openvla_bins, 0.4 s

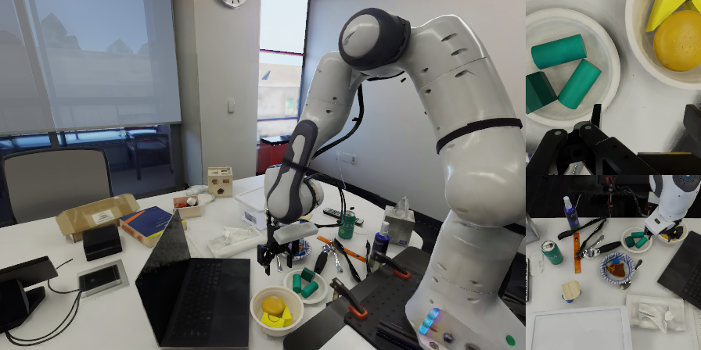R 52 308 829, 3 98 21, -88 12 -46, 79. Camera 673, 3 -93 -36

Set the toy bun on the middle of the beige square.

119 140 99 128 78 109 229
